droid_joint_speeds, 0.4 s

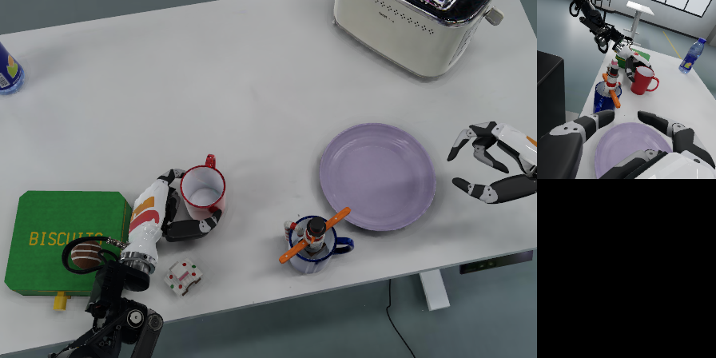R joints 12 -44 80 67 -76 39 36, 403 -292 224, 0 97 -24, 96 7 27, 24, tips -8 108 204, -9 156 208, -16 119 145, -37 124 145, -55 128 144. L joints -34 13 -27 -70 71 28 12, 487 61 52, 22 -86 -45, 96 27 -4, 69, tips -16 101 185, -14 195 188, 1 134 131, 21 141 129, 39 150 128. Camera 148 9 948, 37 -7 -93, -18 -98 0

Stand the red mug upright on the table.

[0.00, 0.00, 0.00, 0.00, 0.00, 0.00, 0.00, 0.72, 0.000, 0.000, 0.000, 0.000, 0.000, 0.000, 0.000, 0.000, 0.000, 0.000, 0.000, 0.000, 0.000, 0.000, 0.000, -0.01, 0.00, 0.01, 0.00, 0.00, 0.01, 0.00, 0.11, 0.000, -0.007, -0.001, -0.001, 0.008, 0.000, 0.000, 0.000, 0.000, 0.000, 0.000, 0.000, 0.000, 0.000, 0.000]
